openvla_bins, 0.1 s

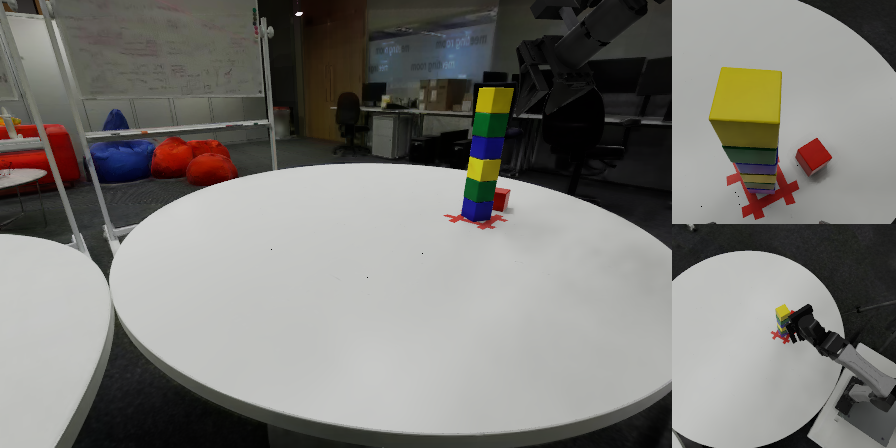R 391 -223 637, -23 30 92, 95 -15 29, 74. Camera 303, -1 -92 -39

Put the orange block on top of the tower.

136 137 131 130 122 127 255
